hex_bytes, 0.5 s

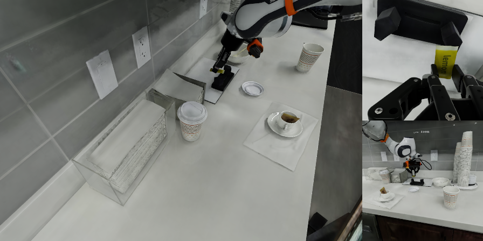R 149 485 738, -32 94 10, -29 0 -96, 24. Camera 576, 0 74 67, 100 -1 0

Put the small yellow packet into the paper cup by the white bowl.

AA067067C7EF8BC7CCBA2
